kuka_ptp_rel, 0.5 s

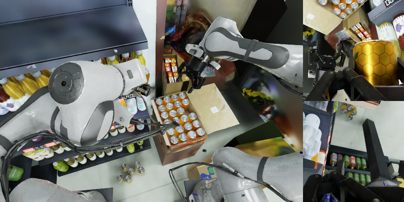R joints -84 46 91 -121 -18 106 -99, 476 -206 -242, -27 42 -86, -88 -48 4, 89. L joints -25 -51 -13 -157 -10 150 4, 362 9 -52, 59 -33 -74, 55 83 6, 66. Camera -21 -4 410, 55 -5 -84, -8 -100 0

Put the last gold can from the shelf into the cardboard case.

R: PTP_REL {A1 4.94, A2 0.09, A3 6.26, A4 14.22, A5 8.23, A6 -16.75, A7 1.07}
L: PTP_REL {A1 -4.62, A2 18.21, A3 0.12, A4 10.06, A5 -0.72, A6 0.91, A7 4.93}
L: GRIP(25.8)
